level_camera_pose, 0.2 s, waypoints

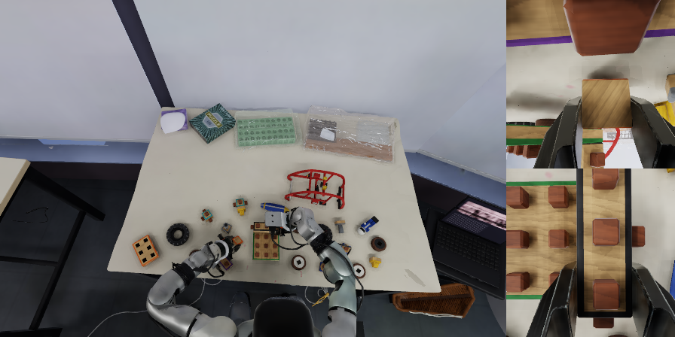R 70 962 271, -53 85 3, 2 -2 100, 31. L -67 998 228, 47 77 44, -65 -3 76, 31. Camera 1021, 0 88 48, 100 0 0
R517741318447585503502498600031 L483749307547577544435497576031

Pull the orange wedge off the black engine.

R518746320449586503505499600017 L483750306547577543433499575018
